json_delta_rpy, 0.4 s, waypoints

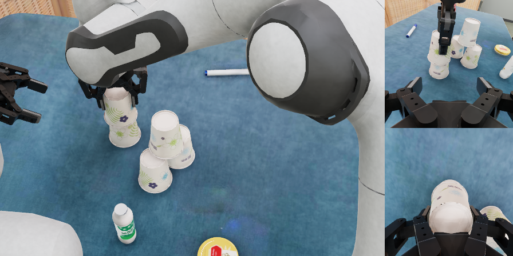R 451 243 123, 0 0 -100, 34 -94 0, 55. L 392 386 150, 18 -85 -50, -95 -28 14, 85. Camera -166 -49 892, 60 13 -79, 21 -98 0

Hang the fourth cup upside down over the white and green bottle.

{"right": {"position": {"x": -53.1, "y": -24.9, "z": 103.6}, "rotation": {"roll": 5.5, "pitch": -0.5, "yaw": 2.0}}, "left": {"position": {"x": -0.2, "y": 0.0, "z": 0.2}, "rotation": {"roll": -0.1, "pitch": 0.0, "yaw": 0.0}}}
